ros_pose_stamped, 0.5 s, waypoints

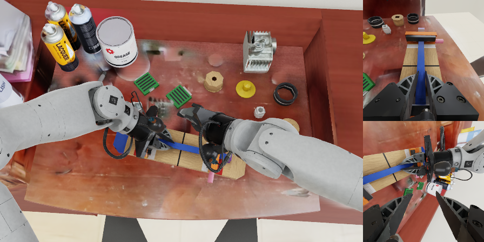R 424 -9 197, 46 64 -61, 21 59 78, 60. L 396 33 71, -10 -64 -76, -99 15 1, 18. Camera 103 -12 972, 38 2 -93, 6 -100 0
right_pose: {position: {x: 0.4244, y: -0.0093, z: 0.1967}, orientation: {x: 0.201, y: 0.875, z: 0.406, w: 0.169}}
right_gripper: {position: 0.0597}
left_pose: {position: {x: 0.3961, y: 0.0334, z: 0.0705}, orientation: {x: 0.612, y: -0.710, z: 0.225, w: 0.266}}
left_gripper: {position: 0.0178}

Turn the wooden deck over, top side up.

right_pose: {position: {x: 0.4117, y: -0.0129, z: 0.1867}, orientation: {x: 0.251, y: 0.871, z: 0.405, w: 0.119}}
right_gripper: {position: 0.0601}
left_pose: {position: {x: 0.3960, y: 0.0335, z: 0.0705}, orientation: {x: 0.612, y: -0.710, z: 0.225, w: 0.266}}
left_gripper: {position: 0.0000}
